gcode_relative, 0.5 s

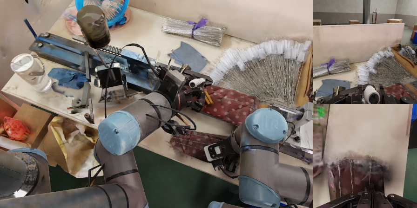R 236 -218 25, -1 0 -100, -96 26 1, 1. L 399 -96 227, 65 -60 -46, -67 -74 2, 30. Camera 84 9 764, 42 1 -91, 2 -100 0

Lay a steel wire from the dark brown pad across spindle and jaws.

T1 G91 G1 X-0.1 Y0.2 Z32.4 A0.0 B0.0 C0.0 S0.0
T2 G91 G1 X-0.2 Y0.3 Z0.4 A0.0 B0.0 C0.0 S29.5
